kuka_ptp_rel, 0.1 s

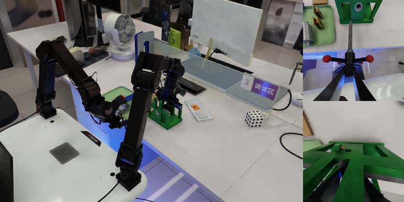R joints 17 116 93 -61 -10 23, 378 -151 69, 0 20 -98, -9 -98 -19, 36. L joints -85 113 79 -43 -40 -70, 143 -90 71, 62 -11 -78, -17 -99 1, 18. Camera -377 -765 754, 61 57 -55, 68 -73 0

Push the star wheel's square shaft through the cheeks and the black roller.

R: GRIP(0.0)
L: PTP_REL {A1 0.40, A2 1.74, A3 0.78, A4 2.61, A5 -0.46, A6 -0.32}
L: GRIP(0.0)
